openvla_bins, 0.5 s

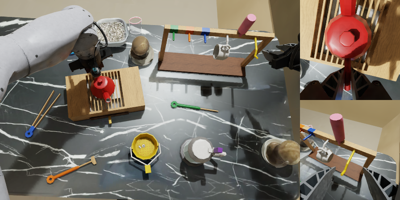R 366 -151 669, -28 -42 86, 94 -32 15, 49. L -198 -108 811, -3 31 95, -90 40 -16, 9. Camera 854, 4 -30 -95

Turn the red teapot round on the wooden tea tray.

128 128 128 128 128 128 154 128 118 95 128 127 126 0
